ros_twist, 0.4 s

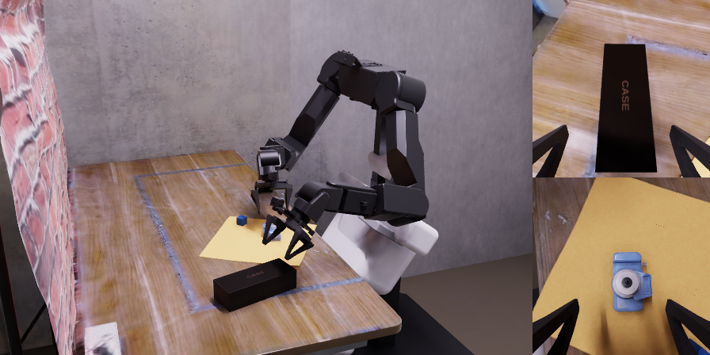R 402 137 77, 12 57 -81, 97 -24 -3, 85. L 518 461 119, 69 16 -70, 23 -97 0, 98. Camera 1004 1678 791, -33 -88 -34, -94 35 0

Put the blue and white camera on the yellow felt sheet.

right_twist: {linear: {x: -0.015, y: -0.070, z: 0.054}, angular: {x: 0.00, y: -0.01, z: 0.00}}
right_gripper: {position: 0.086}
left_twist: {linear: {x: 0.000, y: 0.000, z: 0.000}, angular: {x: 0.00, y: 0.00, z: 0.00}}
left_gripper: {position: 0.100}
